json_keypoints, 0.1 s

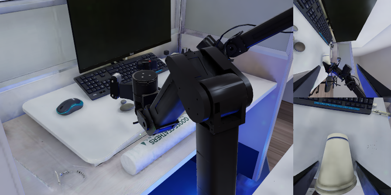R 444 -198 31, 63 6 -78, 10 -99 1, 85. L 419 70 161, 69 -72 2, -1 1 100, 86. Camera -117 614 516, 62 -62 -49, -71 -70 0
{"right": {"points": [368.6, -204.9, 123.7, 438.6, -145.6, 30.1, 449.3, -250.4, 31.0]}, "left": {"points": [335.7, 156.6, 159.0, 417.9, 70.6, 214.3, 419.2, 69.2, 107.9]}}

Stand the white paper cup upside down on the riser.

{"right": {"points": [370.0, -205.0, 124.7, 440.5, -147.7, 31.9, 451.3, -246.3, 32.2]}, "left": {"points": [335.5, 156.7, 158.8, 417.7, 70.6, 214.7, 419.1, 69.2, 107.3]}}
